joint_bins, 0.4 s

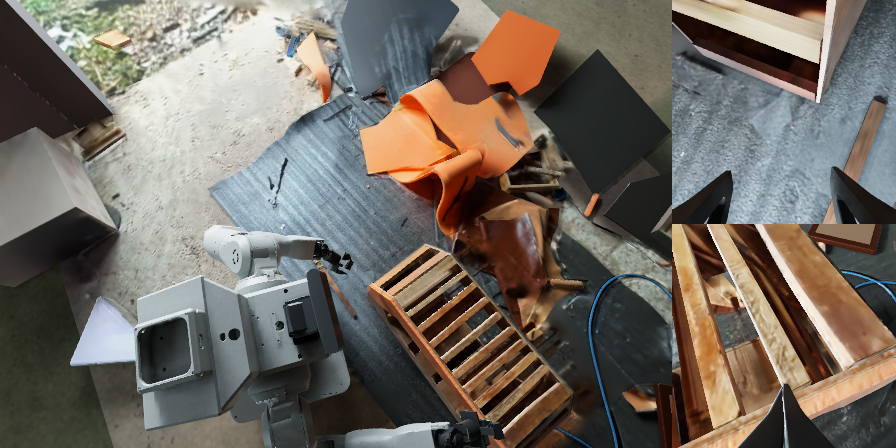R joints 5 -20 -14 109 -21 -51 1, 586 -432 575, 83 -8 -56, -10 -99 -1, 0. L joints -34 30 -6 -98 -6 11 24, 310 272 260, 54 -38 -75, -68 -72 -12, 60. Camera 151 -87 1896, 9 34 -94, 96 -27 0

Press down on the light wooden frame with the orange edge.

128 124 132 124 122 130 122 0 138 135 114 149 117 120 138 149
